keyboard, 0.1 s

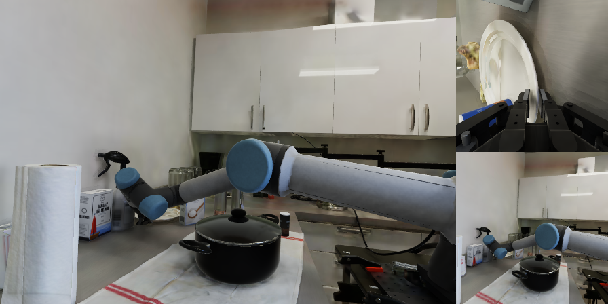R -319 290 931, 3 68 73, -2 73 -68, 13. Camera 320, 0 0 100, 100 -4 0

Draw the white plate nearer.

> x13
